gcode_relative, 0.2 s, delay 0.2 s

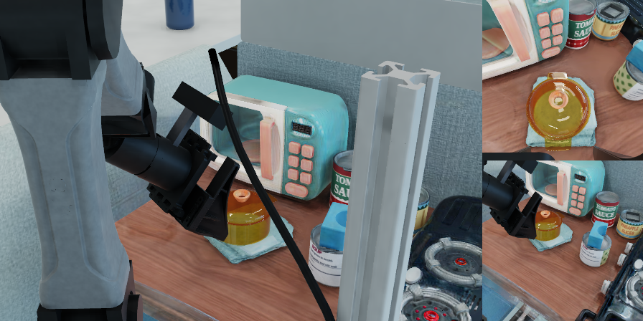R 294 114 49, 70 -28 -65, -36 -93 1, 74. Camera -224 -315 511, 71 51 -48, 58 -81 0

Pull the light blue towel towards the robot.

G91 G1 X-0.1 Y-0.9 Z0.0
